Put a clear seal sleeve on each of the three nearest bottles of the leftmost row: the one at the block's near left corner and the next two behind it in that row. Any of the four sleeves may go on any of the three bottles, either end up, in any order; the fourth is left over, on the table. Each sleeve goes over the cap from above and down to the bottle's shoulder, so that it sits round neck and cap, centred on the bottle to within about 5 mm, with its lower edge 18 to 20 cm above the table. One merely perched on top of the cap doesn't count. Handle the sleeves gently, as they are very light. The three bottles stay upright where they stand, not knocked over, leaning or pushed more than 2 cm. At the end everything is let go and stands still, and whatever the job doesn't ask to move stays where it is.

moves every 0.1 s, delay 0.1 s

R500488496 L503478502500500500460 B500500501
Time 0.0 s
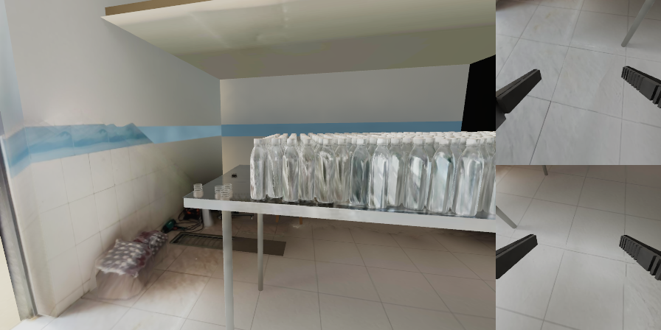C510 R601687384501569573600501498093e605643258 L398700368496569572600502503092e398645242 E500510

R497476493 L505453507500500500460
R497473492 L505445509501500500468
R498473491 L505445508501501500481
R497473491 L506445507501501500493
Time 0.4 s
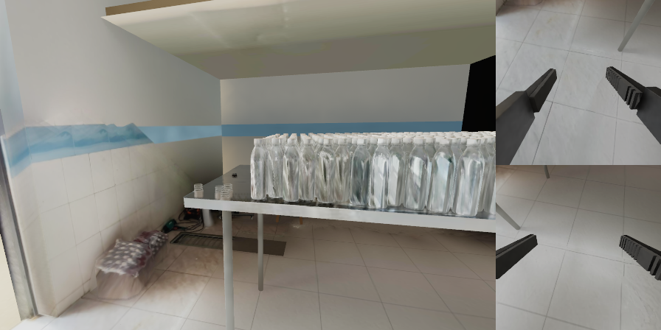C510 R601677382501569573600501498093e605643258 L400683370496570571600502503055e397645246 E500510

R497473491 L506445507
R497473491 L506445508
R498473492 L506445508500500499500
R498473492 L506444508
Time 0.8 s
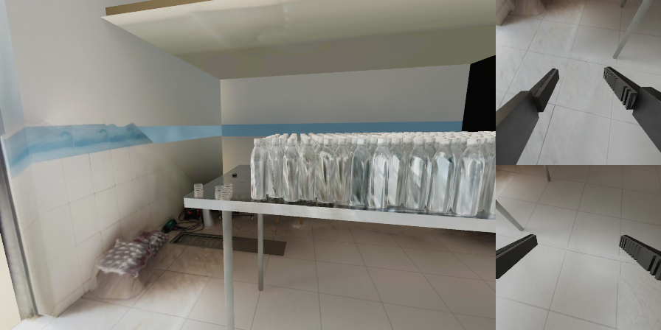C510 R601665378501569572600500498093e606643259 L403661372497570571600502503051e397643258 E500510

R497473491 L506443508
R497473491 L505443509
R497472492 L506444508
R497473492 L506444508
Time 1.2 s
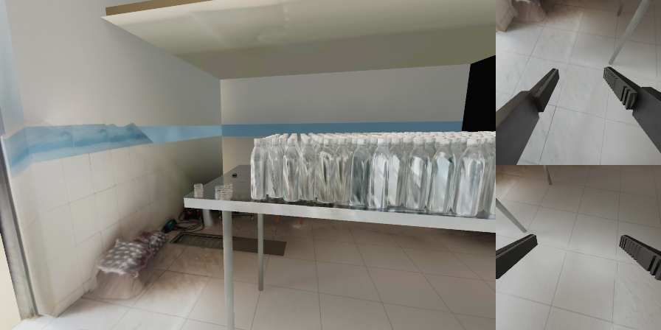C510 R601653374501569572600500498093e607641263 L405638374497571571600501503051e399637277 E500510

R497473492 L506443508501501500500
R497473492 L506444507
R497472492 L506443507
R498472491 L507443507501501499500
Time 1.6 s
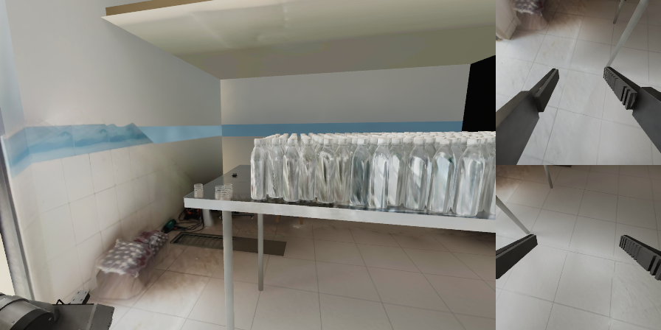C510 R601641371501569572600501498093e608639269 L408616377497571571600502502051e402624296 E500510

R498472492 L507443507
R497473492 L506443507
R497473492 L506444507
R498472492 L507443507
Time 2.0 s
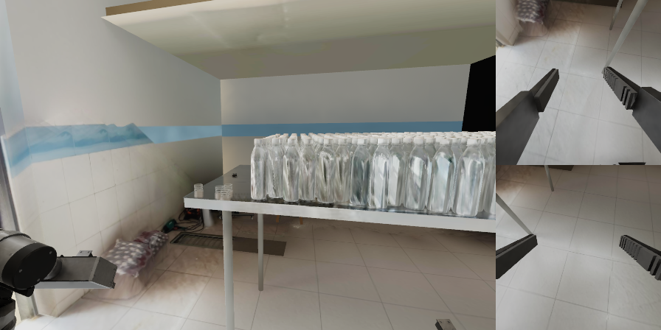C510 R601629368501569572600501498093e609635277 L410593380498571570600501502051e405605311 E500510

R498472492 L507443506500501499500
R498472492 L507443506
R497473492 L507445506
R497477493 L504452503
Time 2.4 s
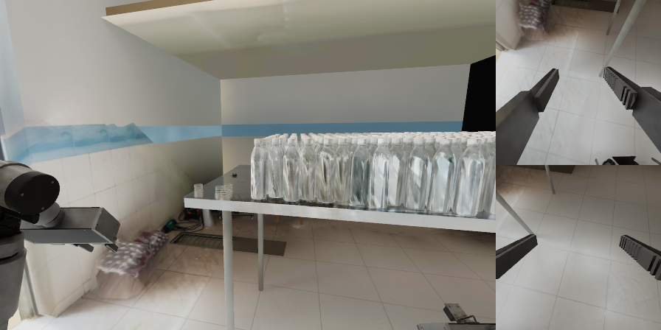C510 R601617364501569572600501498093e610629287 L413571382499572570600500501051e408583320 E500510

R498481494 L501460501
R498483495 L501464500
R498483495 L501464500
R498481494 L500463500
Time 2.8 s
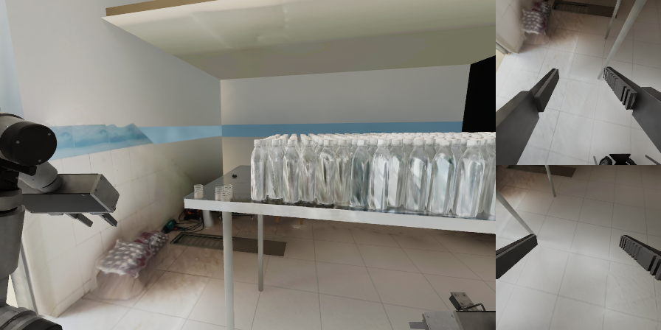C510 R601610362501568573600501498093e611623293 L414556383499571570600500501051e409569322 E500510

R498481495 L500464500504500500500
R498489497 L501476500499500500500
R498489497 L501475500
R498484495 L501468500503500500500
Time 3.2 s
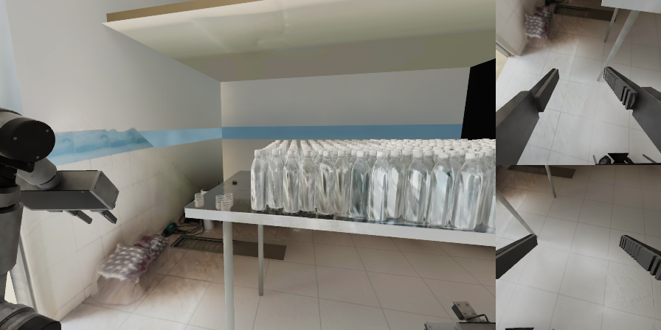C510 R601612360501569573600501498093e611625289 L414553383499571570600501501051e409566323 E500510

R498488496 L500475500500500500500
R497488496 L500475500
R497484495 L501469500503501500500
R498489497 L501476500500501499500
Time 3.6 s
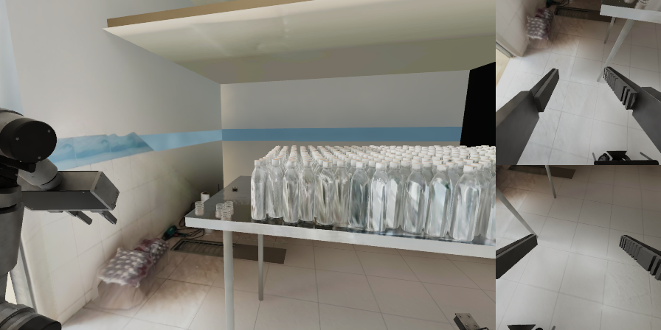C509 R603615357501569573600501497093e613627282 L416551382499571571600501501051e411564321 E500510

R498489497 L500475500
R497484495 L500469500503500500500
R497488497 L501477501500500500500
R498489497 L501475501
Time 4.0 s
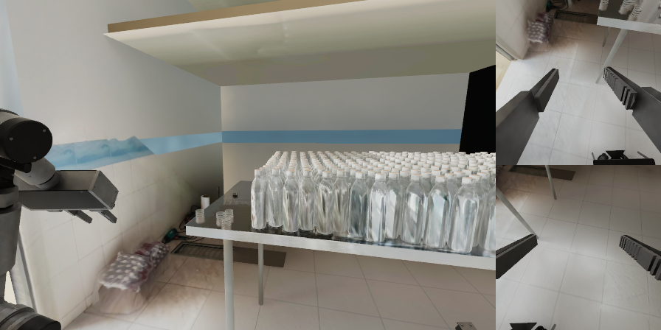C510 R600623358501569573600501498093e610634280 L412555383499570571600500502051e408569322 E500510

R498484495 L501468500502500500500
R497488496 L500476500499500500500
R497488496 L500475500
R498484495 L500469500503500500500
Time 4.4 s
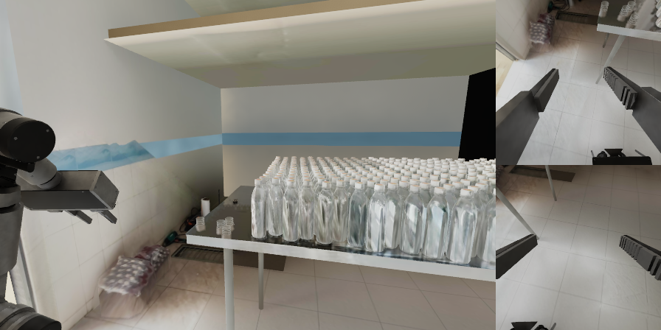C509 R601626360502569573600500496093e610635277 L413554389499571570600500501051e408567329 E500510

R498489497 L501476500500501500500
R497489497 L501475500
R497484494 L500468500503500500500
R498489496 L500476500500500500500
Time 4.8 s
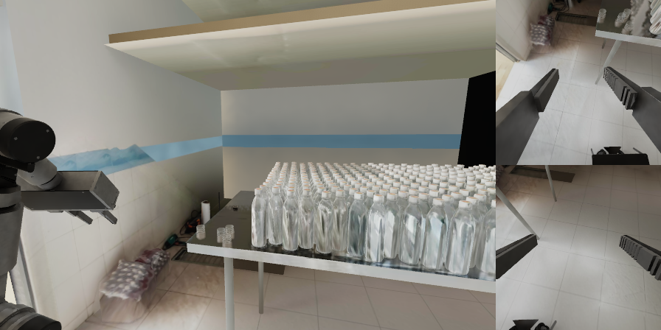C509 R602632356502569573600500498093e611639268 L414556384499571571600500502051e409569323 E500510

R497488497 L501475500
R497484495 L501469500502500499500
R497488497 L500476500500500499500
R498489496 L500475500
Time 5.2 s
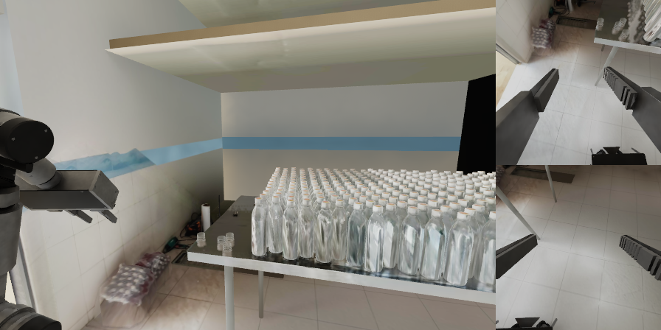C509 R601635347502568573600500496093e609640254 L413554378499570571600500501051e408568317 E500510

R497484494 L501469500502501500500
R497488497 L501476500499501500500
R497496499 L500489500
R497499499 L500494501
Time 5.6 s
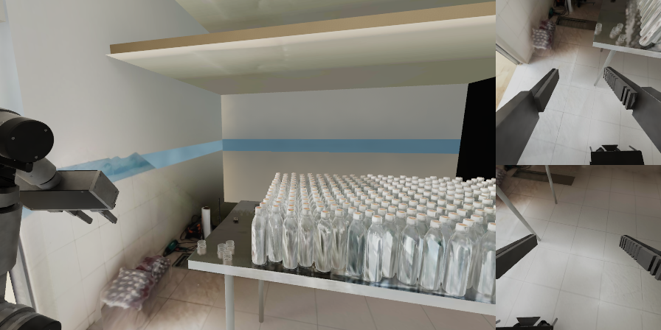C510 R602640352502568573600500497093e610642255 L414555383499571570600500501051e409569323 E500510

R497500499 L501497501
R497500499 L501497500
R497500499 L500497500
L500497500
L501498500
hold
E570601
E570601
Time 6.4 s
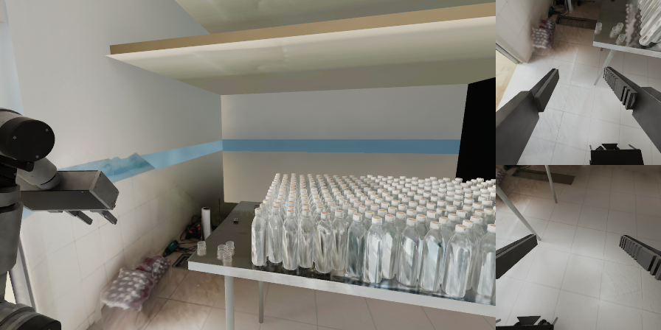C510 R602641352502569573600500497093e610643253 L414556383499571570600500501051e409569323 E502512

E527558
E502513
hold
hold
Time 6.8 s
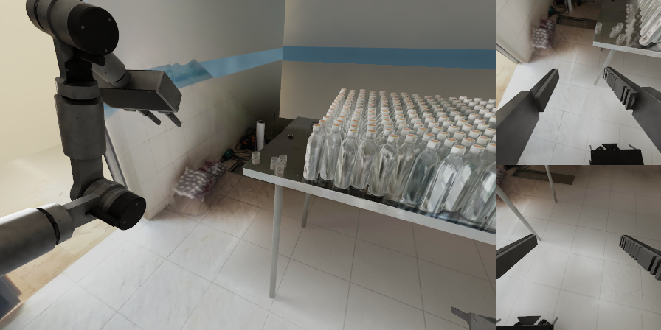C531 R621638322517569571597500476093e608639224 L444553393514571569598500479051e426566335 E514530

B505501497
B510501494
B514502491
B517503491
B518503490
B518503489
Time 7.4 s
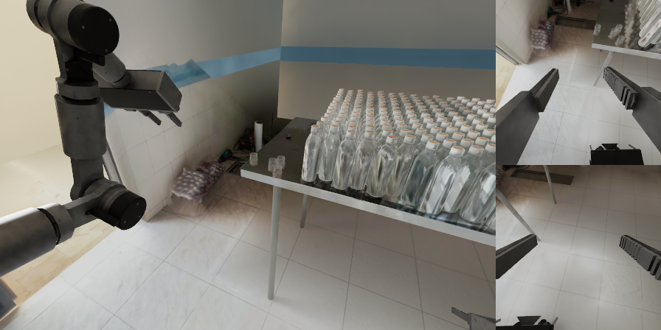C530 R623637323518569570597500475093e609638225 L447552396515571568598500478051e429564338 E514530

B518503489
B518504489
B518504489
B518504490
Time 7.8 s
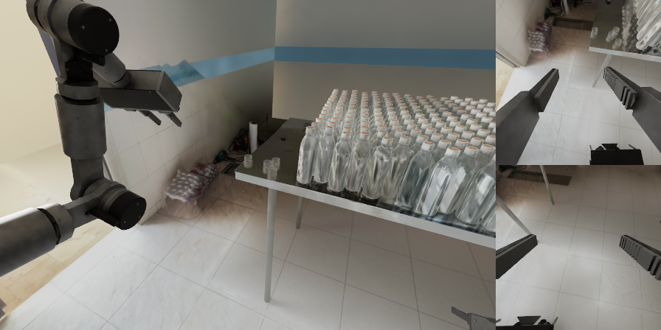C530 R619636323519569570596500473093e604637226 L445551399516571568597500477051e425564342 E514530

B518503490
B518503489
B518503489
B518504489
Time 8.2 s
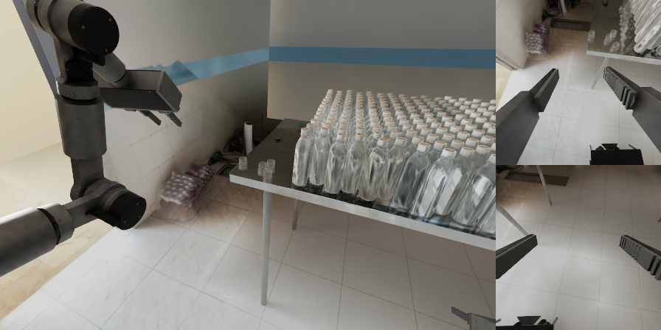C529 R625635321519569570596500473093e610636223 L450550397516571568597500477051e431562339 E514530

B518504489
B518504490
B518503490
B518503489
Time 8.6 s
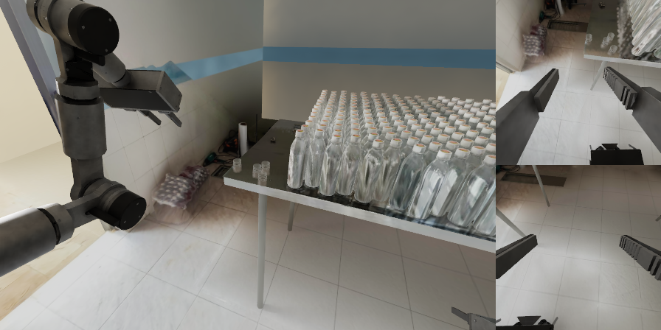C530 R619639321519569570596500474093e604640223 L444554396516571568597500477051e425566338 E514530

B518503489
B518503489
B518504489
B518504490
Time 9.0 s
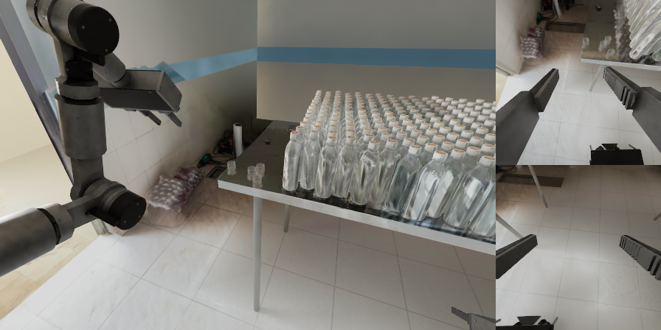C529 R623636322519569570597500474093e609637225 L448551397516571568597500478051e429563339 E514530

B518504489
B518503490
B518503489
B518503489
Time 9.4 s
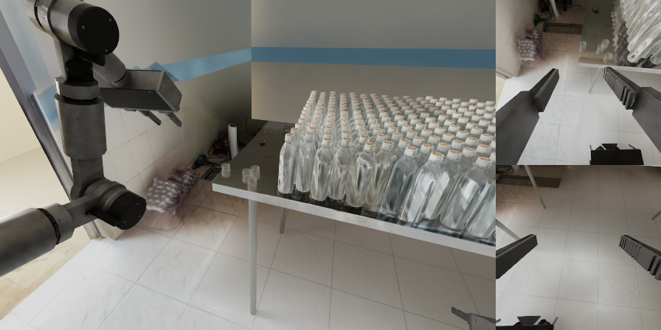C531 R625637320520569570596500472093e609638222 L450552397517571568597500476051e431564340 E514530

B518503489
B518504489
B518504489
B518504489
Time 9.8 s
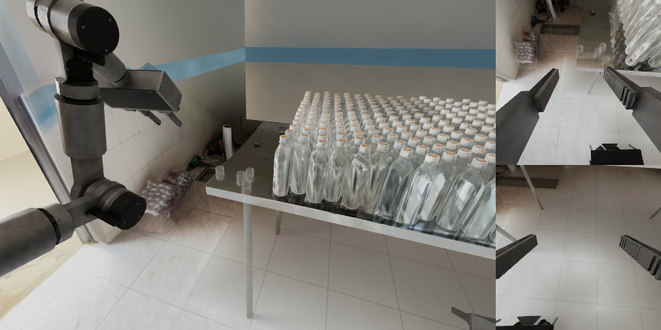C530 R628638317520569570596500472093e612639219 L454552394517571568597500476051e434565337 E514530

B518504490
B518503490
B518503490
B518503489
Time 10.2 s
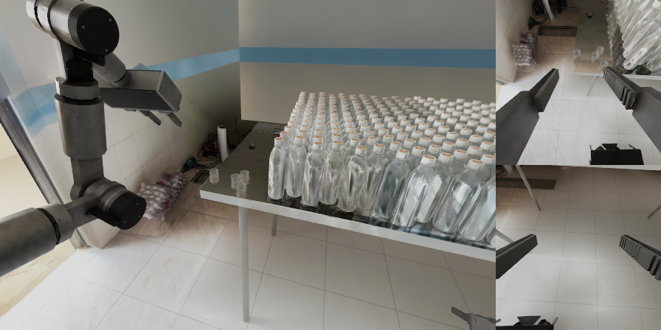C530 R625639320519569570596500473093e610640222 L450554395516571568597500477051e431566337 E514530

B518503489
B518503489
B518503489
B518503489
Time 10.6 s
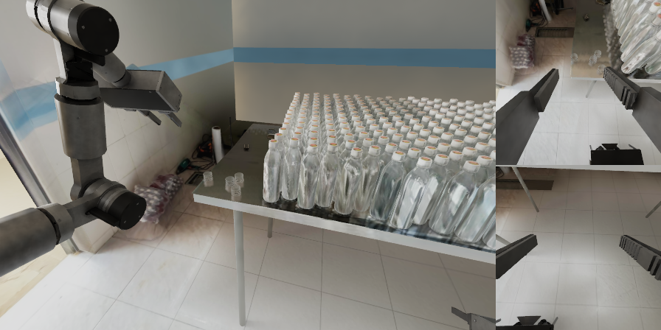C529 R626636322518569570597500474093e612637224 L451550396515571568598500478051e432563338 E514530

B518503489
B518503489
B518503490
B518503490
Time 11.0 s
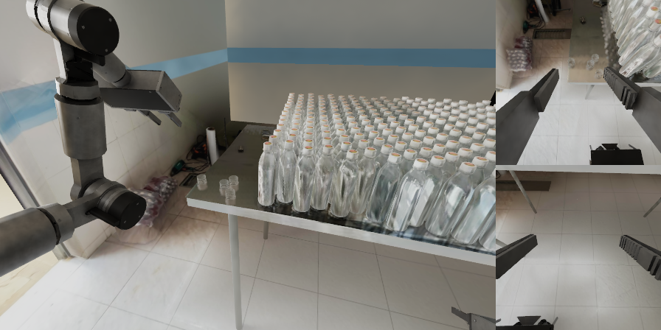C529 R624634324520569570596500473093e608635226 L449549400517571568597500476051e430561343 E514530

B518502489
B518502489
B518502489
B518502489
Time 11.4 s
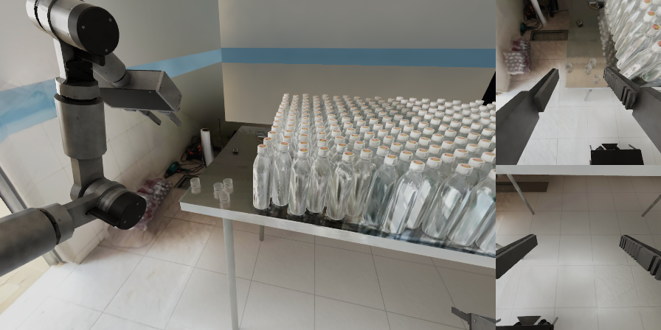C530 R624638321519569570596500474093e609639223 L449553396516571568597500477051e430565338 E514530

B518503490
B518503490
B518503489
B518502489
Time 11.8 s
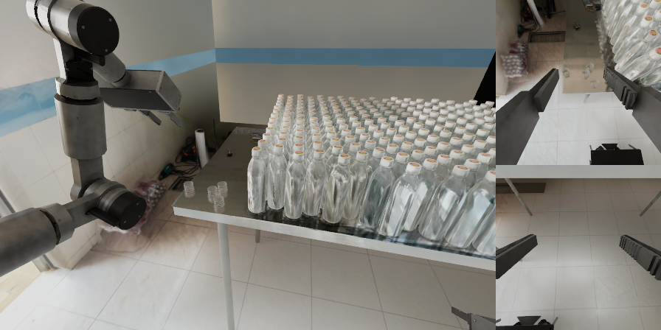C529 R625634323519569570597500474093e610635225 L449549397516571568597500477051e430561340 E514530

B518502489
B518502489
B518502490
B518503490
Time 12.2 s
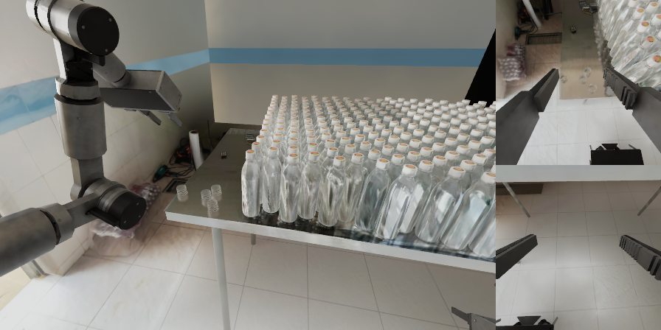C530 R625637319519569570596500473093e610639221 L450552395516571568597500477051e431565337 E514530

B518503489
B518503489
B518502489
B518502489
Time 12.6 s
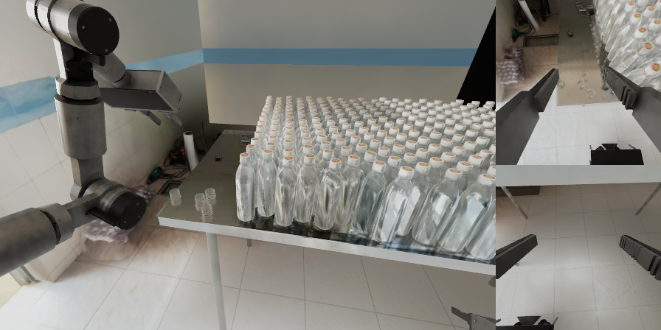C529 R625635322518569570597500474093e611636224 L449550395515571568598500478051e430562337 E514530

B519502490
B519502490
B519503489
B518503489
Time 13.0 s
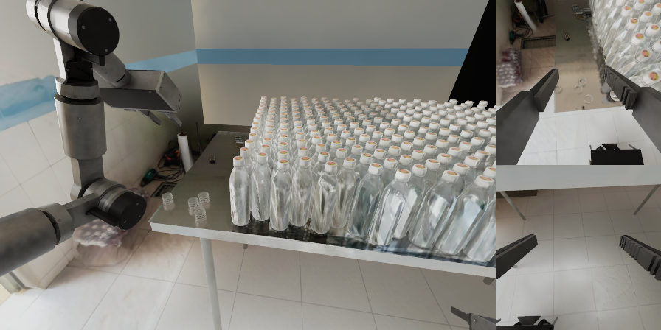C530 R625637321519569570596500473093e609638223 L450552397516571568597500477051e431564339 E514530

B518503489
B518502489
B518502489
B518502490
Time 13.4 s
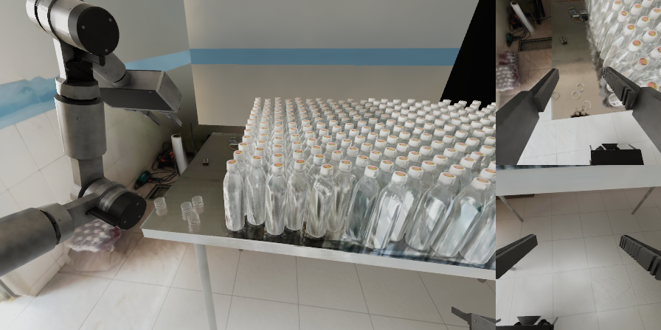C530 R622637320519569570596500473093e606638223 L448551397516571568597500476051e428564339 E514530

B518503490
B518503490
B518503489
B513502492
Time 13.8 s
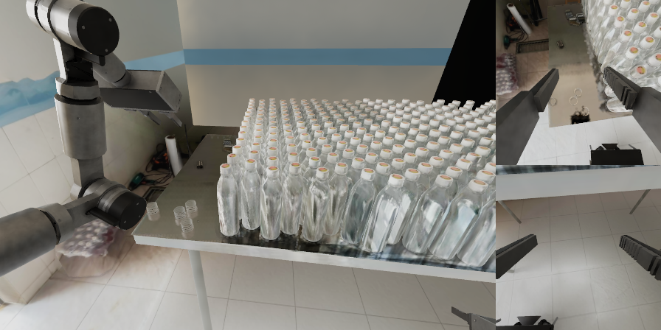C530 R624637322518569570597500474093e610638225 L449552397516571568598500478051e430564338 E514530

B509501495
hold
hold
hold
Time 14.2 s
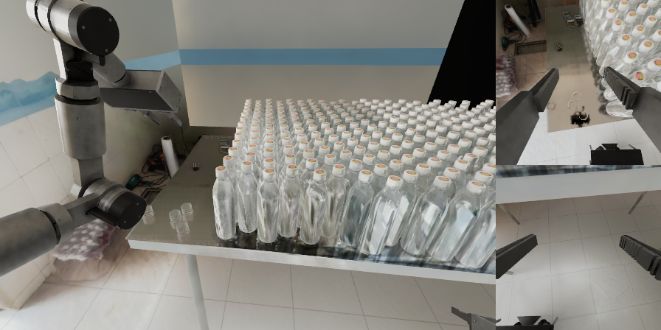C529 R623637321519569570597500474093e608638224 L447552395516571568598500478051e428564338 E514530

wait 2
L501503501e501504500
L503513502e502514498
L505528503501501501500e503528496
L507541503501503501500e504541493
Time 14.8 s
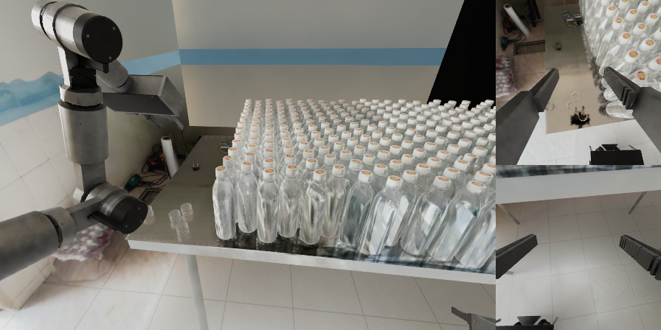C529 R623637321519569570597500474093e608638224 L448555396516571569597500477051e429569337 E514530

L507551502500503501500e505549488
L506560498500503501500e504556482
L505564493499503500500e503560475
L502566488e503560469
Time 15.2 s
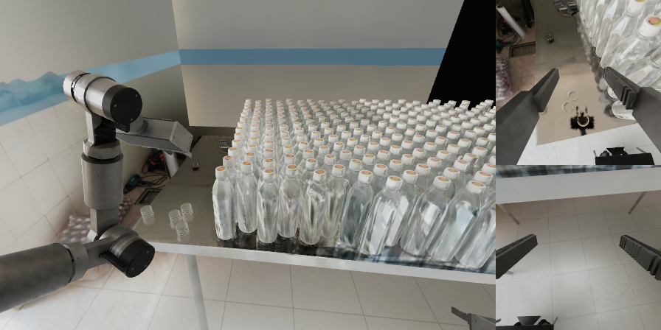C529 R623637321519569570597500474093e608638224 L451578396518570569596502473051e430590330 E514530

L499564483499501500500e501559463
L495559479e499553460
L492554477499501499500e499547457
L491545477e499538460
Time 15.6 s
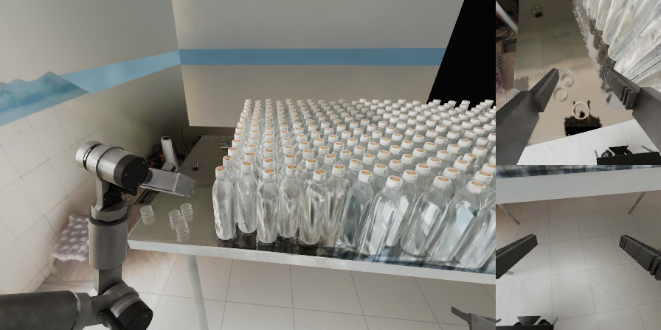C529 R623637321519569570597500474093e608638224 L450603388520571568595501470051e431613316 E514530

L491537479499499499500e498530464
L492528483e498521472
L494515490e499511484
L498506496e500503494
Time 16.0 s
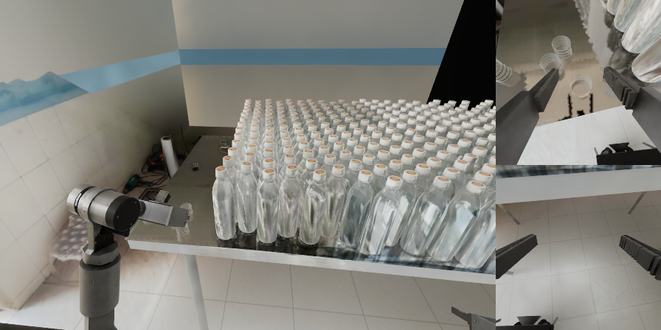C529 R623637321519569570597500474093e608638224 L446617381521571567596500471051e431625302 E514530

hold
hold
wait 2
L500504501
L500509502
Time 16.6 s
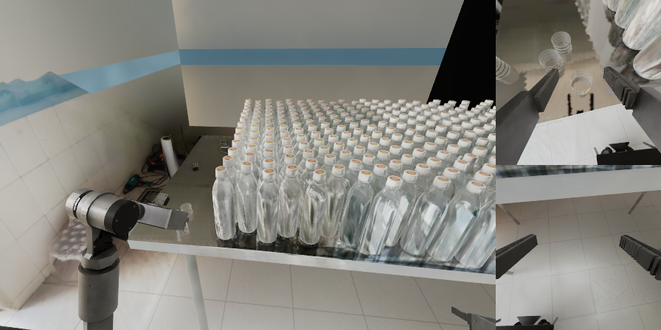C529 R623637321519569570597500474093e608638224 L446618380521571568596500471051e430626300 E514530

L501510502
L501509502
L501507502499500500500
L501507502
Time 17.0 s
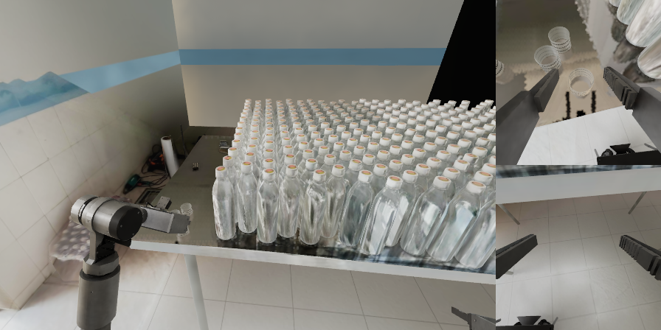C529 R623637321519569570597500474093e608638224 L447622381521571568596500471051e429628298 E514530

L501505502
L500504501
L500504501
L501505501
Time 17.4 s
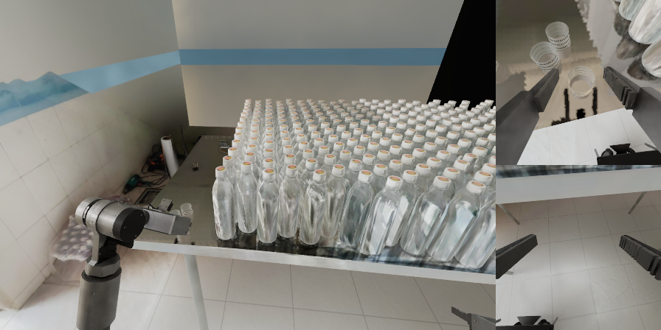C529 R623637321519569570597500474093e608638224 L447624382521571567596500471051e429629296 E514530

L501504501
L500503501
L500503501e505500496
L501503501e505500495
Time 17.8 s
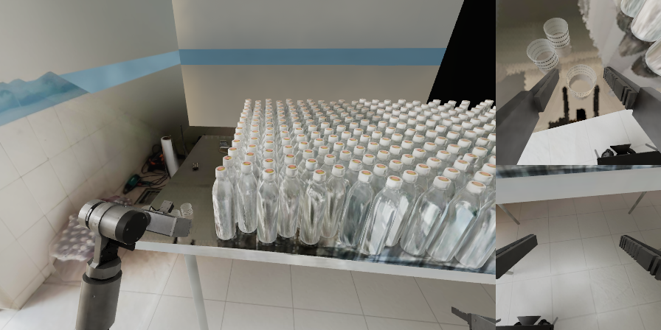C529 R623637321519569570597500474093e608638224 L447626382521571567596500471051e429630295 E514530

L501503501
L500503500
L500503500
L500503501
